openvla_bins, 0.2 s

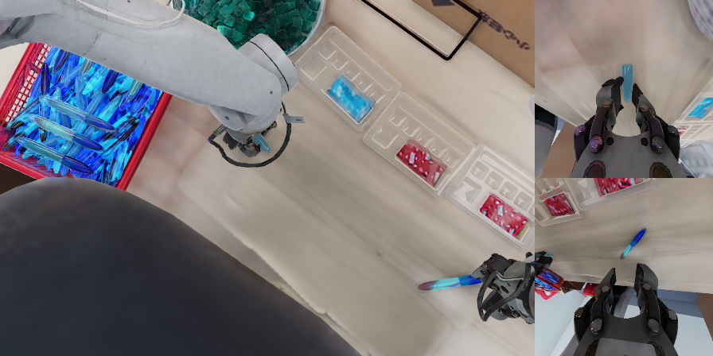R 298 142 855, -19 3 98, 63 77 10, 33. L -20 -69 986, 0 18 98, 75 -65 12, 13. Camera 972, 0 -17 -98

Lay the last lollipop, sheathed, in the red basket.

128 128 128 128 128 128 73 128 128 127 128 128 128 0
